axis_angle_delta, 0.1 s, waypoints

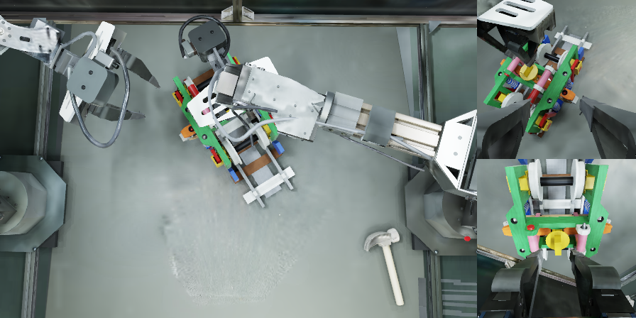R 190 15 167, 22 15 -96, -52 85 1, 35. L 169 149 242, -20 -67 -71, -87 46 -19, 45. Camera -4 0 845, 13 -1 -99, 1 -100 1

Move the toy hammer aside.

right position: -0.8 -1.0 0.3; rotation: -0.92 0.18 -0.35 0.5; gripper: 3.6
left position: 0.0 0.0 0.0; rotation: -0.76 -0.64 -0.01 0.3; gripper: 4.6
